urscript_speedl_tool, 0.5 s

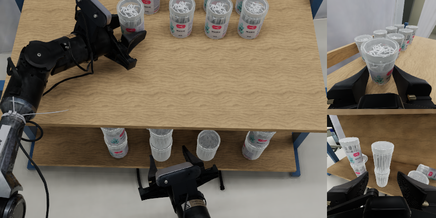R 12 824 305, -28 35 90, 96 1 29, 66. L -66 660 522, 69 35 63, 67 1 -74, 47. Camera 989, 0 89 46, 100 0 0

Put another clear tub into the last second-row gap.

speedl(in_tool([0.003, -0.001, 0.033, -0.01, 0.01, -0.01]), a=5) # right
rq_move(84) # right
speedl(in_tool([0.002, -0.003, 0.026, -0.03, -0.01, 0.00]), a=5) # left
rq_move(245) # left
